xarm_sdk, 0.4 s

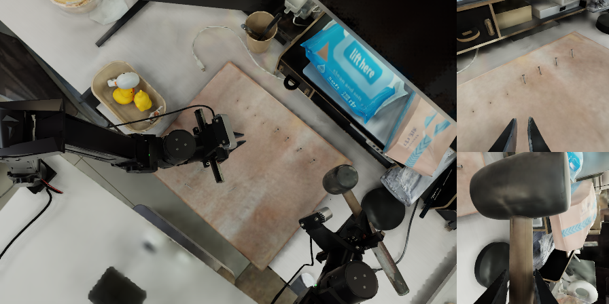R 366 -307 155, 86 13 -50, 51 -21 83, 20. L 355 -14 63, 77 -50 -40, -55 -84 0, 12. Camera 180 -122 1022, 14 11 -98, 64 -77 0
right.set_servo_cartesian([366.2, -306.7, 155.1, 120.9, -14.2, 90.2])
right.set_gripper_position(198)
left.set_servo_cartesian([355.1, -13.6, 62.9, 179.9, -66.4, -33.3])
left.set_gripper_position(114)

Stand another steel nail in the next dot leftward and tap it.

right.set_servo_cartesian([363.2, -302.6, 151.1, 122.8, -14.8, 90.7])
right.set_gripper_position(0)
left.set_servo_cartesian([355.2, -13.6, 62.8, 180.0, -66.3, -33.2])
left.set_gripper_position(124)
